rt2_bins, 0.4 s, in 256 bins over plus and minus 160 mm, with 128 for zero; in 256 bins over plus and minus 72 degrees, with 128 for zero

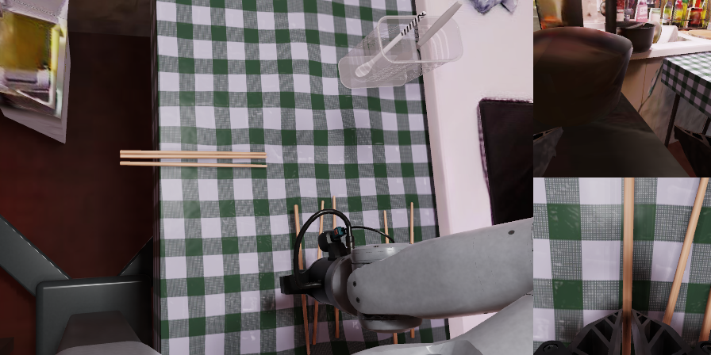R 105 -318 37, 0 0 -100, 2 -100 0, 5. L 244 398 178, 88 -37 -30, -38 -92 3, 83. Camera 150 14 857, 14 -32 -94, -6 -95 31

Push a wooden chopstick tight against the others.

0 198 152 129 130 122 186 255 128 128 128 128 128 128 0
